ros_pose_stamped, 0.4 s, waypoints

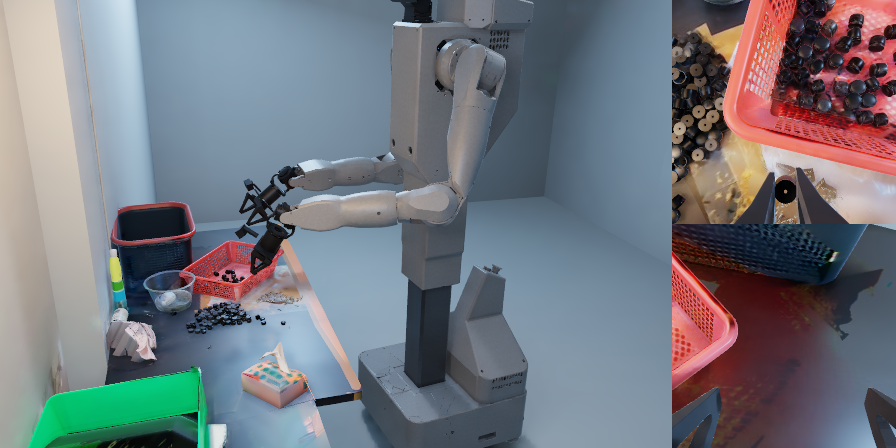R 598 -295 139, 77 -8 -63, 2 -99 15, 89. L 673 93 106, 44 -27 -86, -51 -86 1, 13. Base. Camera 1084 1791 884, -35 -87 -34, -93 37 0
right_pose: {position: {x: 0.5979, y: -0.2948, z: 0.1388}, orientation: {x: 0.902, y: 0.040, z: 0.425, w: 0.064}}
right_gripper: {position: 0.0892}
left_pose: {position: {x: 0.6725, y: 0.0928, z: 0.1060}, orientation: {x: 0.929, y: -0.253, z: 0.258, w: 0.075}}
left_gripper: {position: 0.0126}
base: {forward: 0.0000, left: 0.0000, turn_left: 0.000}

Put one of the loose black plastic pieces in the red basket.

right_gripper: {position: 0.0891}
left_pose: {position: {x: 0.6735, y: -0.0548, z: 0.0985}, orientation: {x: 0.873, y: -0.407, z: 0.243, w: 0.115}}
left_gripper: {position: 0.0000}
base: {forward: -0.0001, left: 0.0001, turn_left: 0.000}
